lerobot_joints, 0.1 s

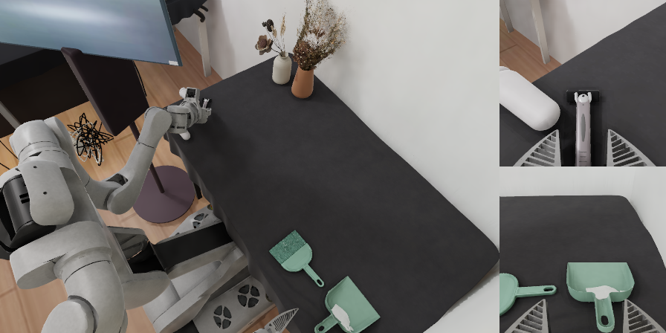R joints -154 -12 57 -155 50 -39 11, 330 -424 145, 85 0 -53, 0 -100 0, 68. L joints 82 -15 -20 -125 -21 70 50, 517 459 21, 49 53 -69, 73 -68 -1, 43. Camera 150 -450 1113, 29 44 -85, 83 -55 0
{"right_j1.pos": -153.8, "right_j2.pos": -12.1, "right_j3.pos": 56.8, "right_j4.pos": -155.1, "right_j5.pos": 50.3, "right_j6.pos": -38.5, "right_j7.pos": 11.4, "right_grip.pos": 57, "left_j1.pos": 82.2, "left_j2.pos": -14.6, "left_j3.pos": -19.9, "left_j4.pos": -125.5, "left_j5.pos": -20.5, "left_j6.pos": 69.6, "left_j7.pos": 49.5, "left_grip.pos": 35}

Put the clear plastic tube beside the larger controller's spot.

{"right_j1.pos": -153.8, "right_j2.pos": -12.1, "right_j3.pos": 56.8, "right_j4.pos": -155.1, "right_j5.pos": 50.3, "right_j6.pos": -38.5, "right_j7.pos": 11.4, "right_grip.pos": 59, "left_j1.pos": 82.4, "left_j2.pos": -14.6, "left_j3.pos": -19.9, "left_j4.pos": -125.6, "left_j5.pos": -20.7, "left_j6.pos": 69.3, "left_j7.pos": 49.3, "left_grip.pos": 0}
